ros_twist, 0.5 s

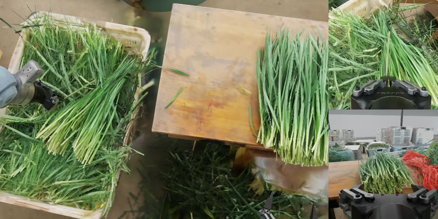R 423 -200 127, 95 17 -24, 17 -98 -2, 104. L 383 502 10, 36 -15 -92, -39 -92 0, 6. Camera 141 14 1169, 30 16 -94, 49 -87 0

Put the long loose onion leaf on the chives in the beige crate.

right_twist: {linear: {x: 0.000, y: 0.000, z: 0.000}, angular: {x: 0.00, y: 0.00, z: 0.00}}
right_gripper: {position: 0.104}
left_twist: {linear: {x: -0.055, y: 0.104, z: -0.074}, angular: {x: 0.00, y: -0.01, z: 0.46}}
left_gripper: {position: 0.000}
